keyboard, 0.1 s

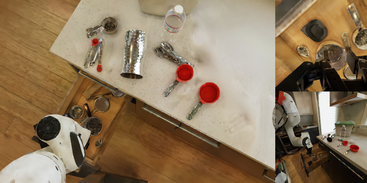R -244 1038 39, -1 100 1, -37 -2 93, 32. Camera 884, 1 98 19, 100 -1 0

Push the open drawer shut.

> a20 r5 s1 q4
